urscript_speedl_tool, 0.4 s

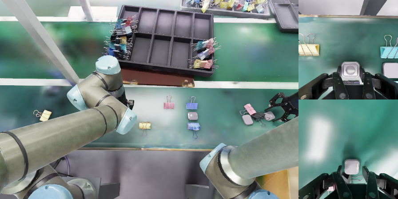R 575 754 272, -32 94 -11, 34 0 -94, 55. L -138 756 285, 0 99 -17, -100 0 1, 48. Camera 777, 0 90 43, 100 0 0

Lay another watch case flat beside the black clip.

speedl(in_tool([0.000, 0.001, 0.008, 0.00, 0.00, 0.00]), a=5) # right
rq_move(94) # right
speedl(in_tool([0.000, 0.001, 0.006, 0.00, 0.00, 0.00]), a=5) # left
rq_move(231) # left
